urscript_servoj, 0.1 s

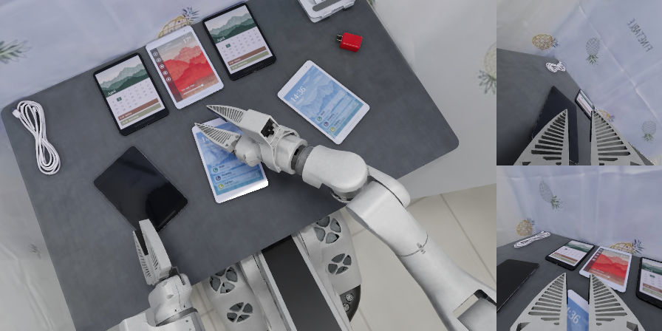R joints -73 -6 -18 -99 3 -42 18, 430 36 85, 75 51 -42, 56 -83 -2, 39. L joints 123 -9 -6 -126 -47 10 1, 256 253 94, 98 5 -18, 17 -62 77, 38. Base. Camera 169 54 774, 18 -8 -98, -41 -91 0
servoj([-1.2710, -0.0984, -0.3214, -1.7246, 0.0449, -0.7353, 0.3108]) # right
rq_move(173) # right
servoj([2.1405, -0.1642, -0.0990, -2.1973, -0.8119, 0.1804, 0.0168]) # left
rq_move(174) # left
set_base([0.000, 0.000, 0.0000])

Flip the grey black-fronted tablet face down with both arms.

servoj([-1.2643, -0.0988, -0.3403, -1.7047, 0.0450, -0.7123, 0.3219]) # right
rq_move(170) # right
servoj([2.1840, -0.1806, -0.1011, -2.1967, -0.8468, 0.1552, -0.0267]) # left
rq_move(170) # left
